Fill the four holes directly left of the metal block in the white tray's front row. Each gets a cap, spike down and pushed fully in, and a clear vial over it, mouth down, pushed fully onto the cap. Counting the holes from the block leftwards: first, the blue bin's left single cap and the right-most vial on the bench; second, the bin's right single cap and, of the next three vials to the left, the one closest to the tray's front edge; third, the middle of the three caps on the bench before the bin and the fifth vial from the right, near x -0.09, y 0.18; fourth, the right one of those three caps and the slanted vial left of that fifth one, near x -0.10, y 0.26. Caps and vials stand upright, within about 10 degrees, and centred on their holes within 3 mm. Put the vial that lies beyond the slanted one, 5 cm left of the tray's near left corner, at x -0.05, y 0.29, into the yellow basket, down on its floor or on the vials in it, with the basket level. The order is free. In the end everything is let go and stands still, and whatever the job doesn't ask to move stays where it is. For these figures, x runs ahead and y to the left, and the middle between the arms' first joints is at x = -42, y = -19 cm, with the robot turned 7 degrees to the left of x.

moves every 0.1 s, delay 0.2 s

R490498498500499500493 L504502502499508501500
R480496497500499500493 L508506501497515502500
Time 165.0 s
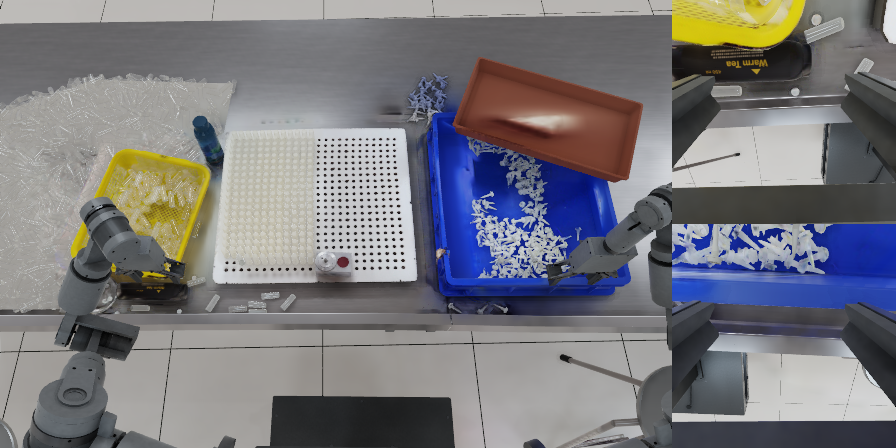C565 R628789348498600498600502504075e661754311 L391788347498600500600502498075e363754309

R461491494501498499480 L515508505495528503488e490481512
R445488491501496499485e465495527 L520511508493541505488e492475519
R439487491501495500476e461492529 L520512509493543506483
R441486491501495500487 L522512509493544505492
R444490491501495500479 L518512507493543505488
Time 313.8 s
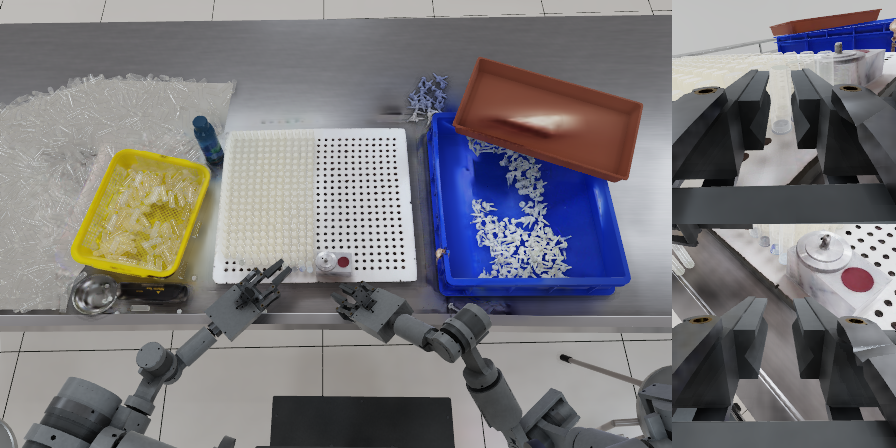C565 R495795343445567549566500575017e590780260 L462799360569503572571513431019e380777226

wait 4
L494496494
L488493488
L484483484
L483473482
L486478486
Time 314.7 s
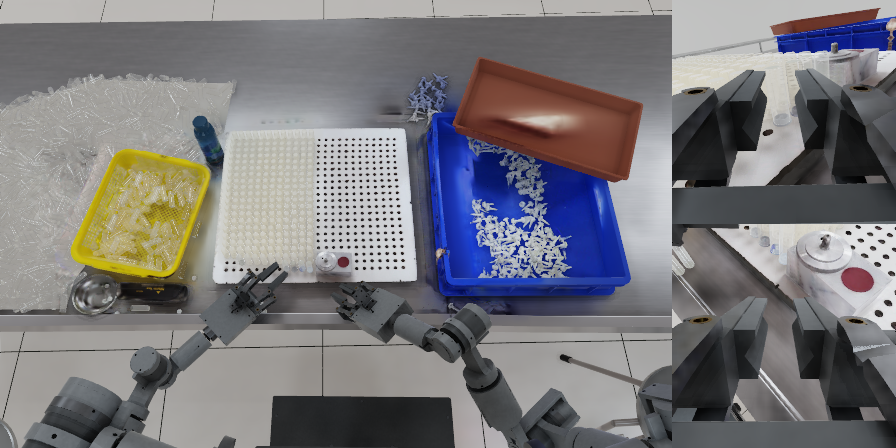C565 R495795343445567549566500575017e590780260 L458795356569503572571512431019e377774223

L491486490
L495493495
hold
hold
hold
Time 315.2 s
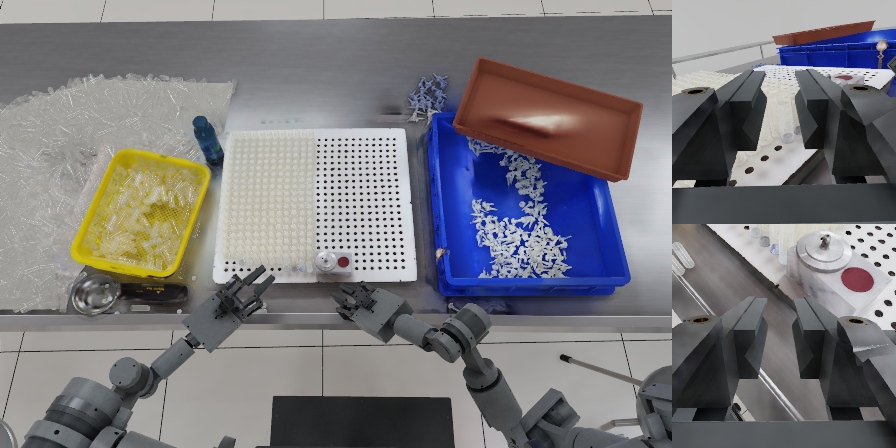C565 R495795343445567549566500575017e590780260 L454787351569503572571513431019e369770218

hold
hold
hold
hold
hold
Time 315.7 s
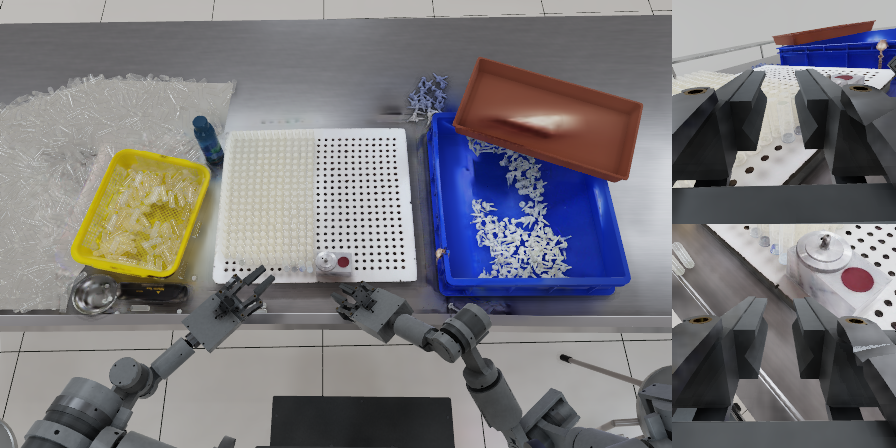C565 R495795343445567549566500575017e590780260 L454787351569503572571513431019e369770218

hold
hold
hold
hold
hold
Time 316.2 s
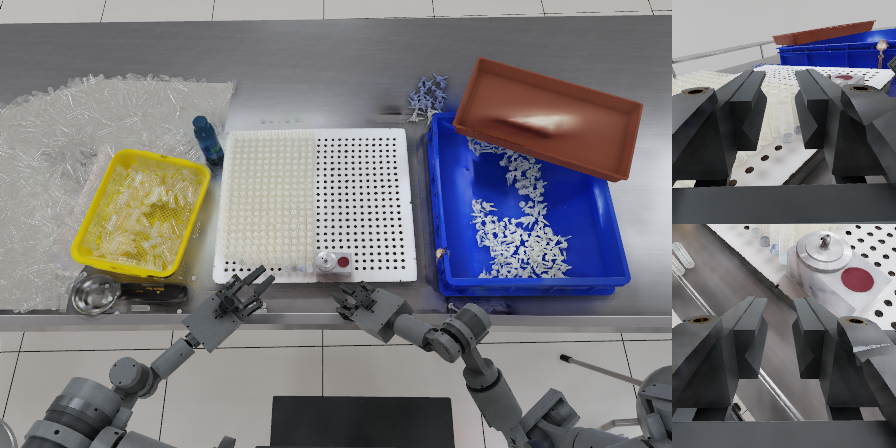C565 R495795343445567549566500575017e590780260 L454787351569503572571513431019e369770218

done
